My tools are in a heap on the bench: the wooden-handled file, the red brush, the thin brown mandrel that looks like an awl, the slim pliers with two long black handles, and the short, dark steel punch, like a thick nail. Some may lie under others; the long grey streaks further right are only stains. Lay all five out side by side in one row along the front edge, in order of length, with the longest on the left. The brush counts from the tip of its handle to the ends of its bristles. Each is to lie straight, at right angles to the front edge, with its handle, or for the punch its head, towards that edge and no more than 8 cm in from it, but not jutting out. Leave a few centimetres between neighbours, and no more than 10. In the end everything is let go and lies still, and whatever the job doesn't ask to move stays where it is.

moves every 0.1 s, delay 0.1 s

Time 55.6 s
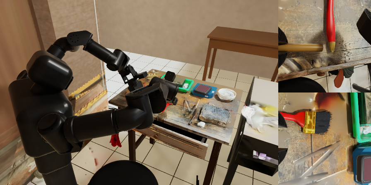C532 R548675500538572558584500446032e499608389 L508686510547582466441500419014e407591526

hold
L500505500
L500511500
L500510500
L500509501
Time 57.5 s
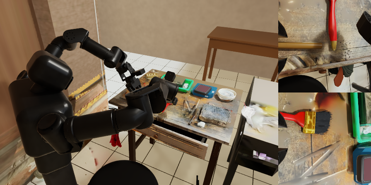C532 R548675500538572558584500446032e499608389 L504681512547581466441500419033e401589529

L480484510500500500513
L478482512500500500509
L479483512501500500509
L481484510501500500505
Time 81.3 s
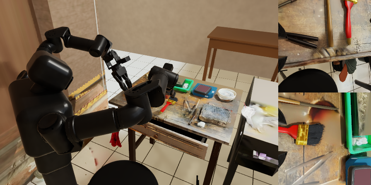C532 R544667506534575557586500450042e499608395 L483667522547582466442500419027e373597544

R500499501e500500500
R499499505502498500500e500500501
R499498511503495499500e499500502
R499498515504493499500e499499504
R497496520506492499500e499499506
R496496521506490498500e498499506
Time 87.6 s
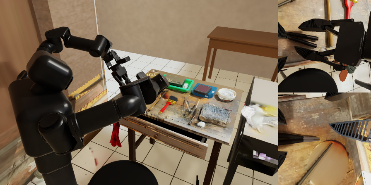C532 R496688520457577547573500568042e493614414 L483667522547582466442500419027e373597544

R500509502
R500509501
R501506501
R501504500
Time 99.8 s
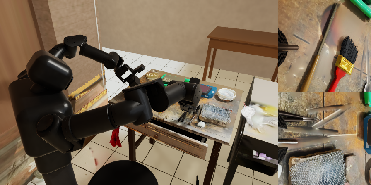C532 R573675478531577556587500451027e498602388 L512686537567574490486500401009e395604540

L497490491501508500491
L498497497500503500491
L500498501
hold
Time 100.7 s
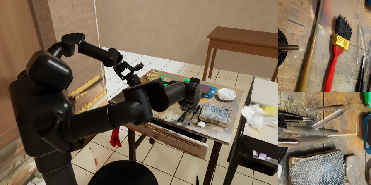C532 R573675478531577556587500451027e498602388 L510682532564573478468500405010e394602540

L497507490500518501491
L497507490500518501491
L497507490500518500491
L496508491501519500491
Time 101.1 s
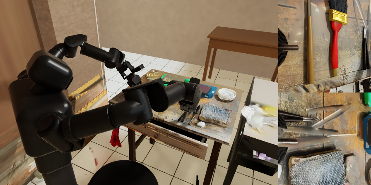C532 R573675478531577556587500451027e498602388 L509683527556573461443500418010e397604539

L496508490501519500491
L498509491500519500491
L498511493500519500491
L499514497500511500491
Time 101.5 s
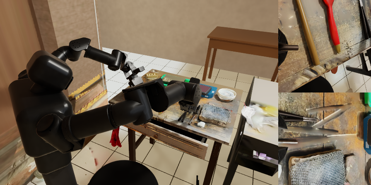C532 R573675478531577556587500451027e498602388 L507686522542573447422500438010e402609537

L500514500500504501491
L500511501
L501509500
L500506500500500500515
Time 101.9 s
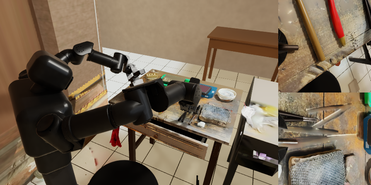C532 R573675478531577556587500451027e498602388 L507690522538574444417500444010e406614536

L500503500500500500515
L499502500500500500513
L499502500500500500506
hold
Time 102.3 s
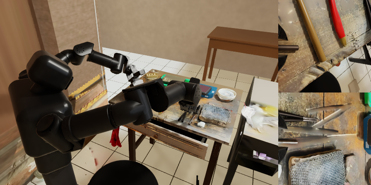C532 R573675478531577556587500451027e498602388 L507691522538573444417500444023e406615536

hold
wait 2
L499492500
L499482500
L496474503501498500500
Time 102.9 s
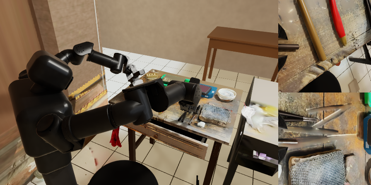C532 R573675478531577556587500451027e498602388 L507690522538574444417500444024e405613536

L493473505500496499500
L488478508500495499500
L484483509500494500500
L484484508500494500500
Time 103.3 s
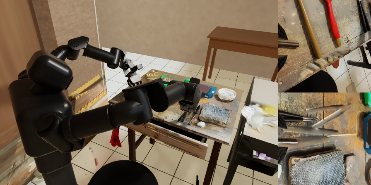C532 R573675478531577556587500451027e498602388 L503681524542574447421500439024e399606539

L485484507500494500500
L484484508500494500500
L483484509500494500500
L482483510500493499500
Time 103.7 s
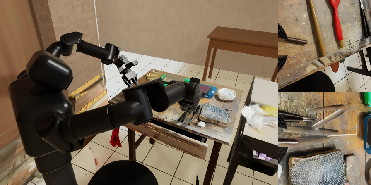C532 R573675478531577556587500451027e498602388 L496676528546574451427500432024e389601542

L482482509500493499500
L489488505500496500500
L498494501
hold
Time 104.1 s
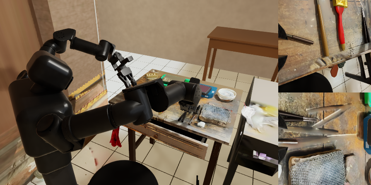C532 R573675478531577556587500451027e498602388 L491671531550574454432500426024e381597543

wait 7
R497500506500497499500e500501502
R489498520502491499500e500502507
R474496540504483499500e499503514
R459496554504476498500e499505519
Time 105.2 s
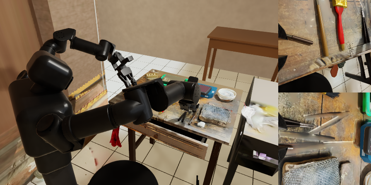C532 R570674483527575560591500459027e498602390 L491671531550574454432500426024e381597543

R445497560504470498500e498507523
R431499559503465499500e497508526
R422502552501463499500e496509527
R419505541499463500500e495510526
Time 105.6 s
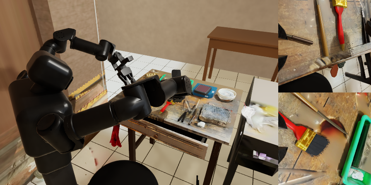C532 R546673506499572569600498504027e497605398 L491671531550574454432500426024e381597543

R421508529498465501500e495510524
R432509517497470501500e495509520
R449508508497478500500e496507515
R469505505499487500500e498504509
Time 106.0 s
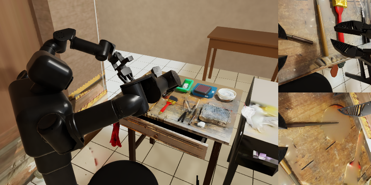C532 R516675516468575558587499549027e495608407 L491671531550574454432500426024e381597543

R486502502500494501500e499502504
R495502500
R499503500
R499502500
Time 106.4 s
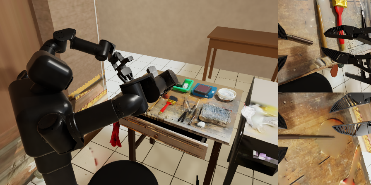C532 R511676517463575555583499556027e495608409 L491671531550574454432500426024e381597543

R499502500
R499502501
R499502501
R498502500
R498502500
R498502500
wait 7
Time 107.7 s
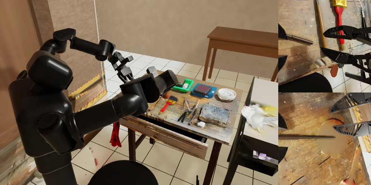C532 R511676517463575555583500556027e495609409 L491671531550574454432500426024e381597543

hold
R497504504
R495509507
R495511508
R496510508
R495509509
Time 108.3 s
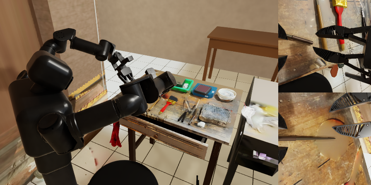C532 R509680519462575555582500557027e494611411 L491671531550574454432500426024e381597543

R495509509
R495509509
R495509509
R497506507
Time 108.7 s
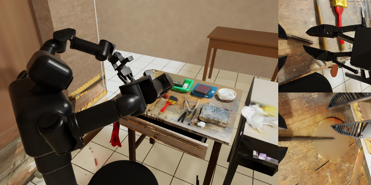C532 R506684522463575555582500557027e493613414 L491671531550574454432500426024e381597543

R498507506
R498509506
R498507504
R500507502e501512501
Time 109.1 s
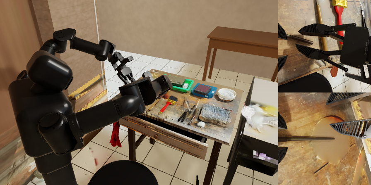C532 R504688524462575555582500557027e492616416 L491671531550574454432500426024e381597543

R502509501e501514500
R501508501
R503504500
R503502500
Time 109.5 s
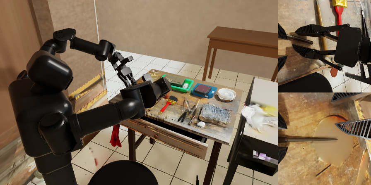C532 R504691525462575555582500557027e493619416 L491671531550574454432500426024e381597543

R502503500
R502503500499500499473
R502503499499500499473
R502503498499500499481
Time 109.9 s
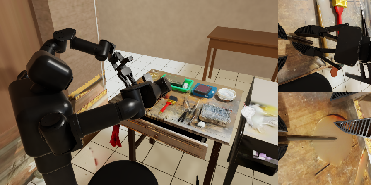C532 R504691525462574555582500557014e493620417 L491671531550574454432500426024e381597543

R503503498499500499492
R503504498499500499492
R503504498499501500492
R503495497
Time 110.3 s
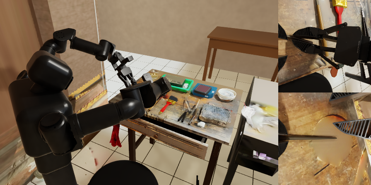C532 R504691526462574555582500557009e493619417 L491671531550574454432500426024e381597543

R503487497
R516476489500510499492
R528467482501518499492
R536463475500519499492e512478461
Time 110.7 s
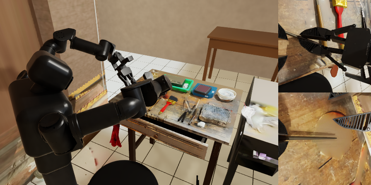C532 R508686522468575558588500548009e494615412 L491671531550574454432500426024e381597543

R536463475500518500492e509482465
R529469481501518500492
R522476486501517499492
R509487493501508500492
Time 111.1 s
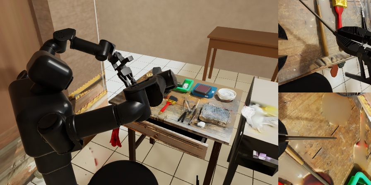C532 R522674513485576564598500522009e498608399 L491671531550574454432500426024e381597543

R503493498
R501497500
R501497500
R501497500
R501497500
R501497500
R501497500
R501498500
R501498500
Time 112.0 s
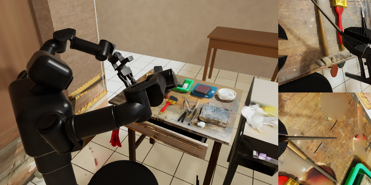C532 R523672512488575565598500518009e498607397 L491671531550574454432500426024e381597543

hold
hold
hold
hold
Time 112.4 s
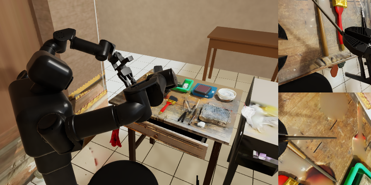C532 R523672512488575565598500518009e498607397 L491671531550574454432500426024e381597543

R503501500500502500492e500500499
R509503499501506500492e501502496
R518505497503511500492e503504492
R525510492503516500492e504506488
R530516487502520501492e504508487
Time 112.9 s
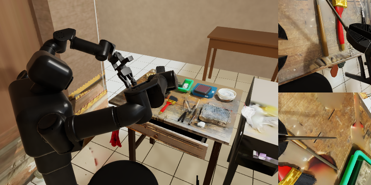C532 R529672511497573569600499506009e499608395 L491671531550574454432500426024e381597543

R533520481501522501492e504509486
R535522475500523501492e504509485
R532523471498523501492e503509485
R528523468497521502492e503508486
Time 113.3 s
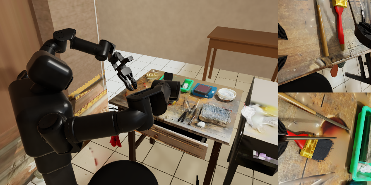C532 R544678503519571567596499473009e500610389 L491671531550574454432500426024e381597543

R521521470497518502492e502507488
R516517474497514501492e501505490
R507513484498508501492e501504495
R502507493499503501492e500502498
